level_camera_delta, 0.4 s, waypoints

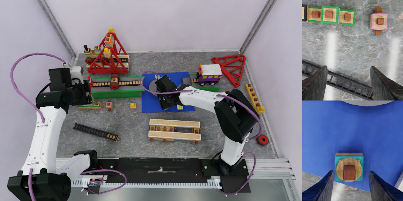R 56 810 431, -17 87 47, 94 -1 35, 38. L -322 648 381, -4 77 64, 100 0 6, 45. Camera 850, -3 87 49, 100 3 0

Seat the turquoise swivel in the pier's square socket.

R499501499500500500495 L500500500500500500501
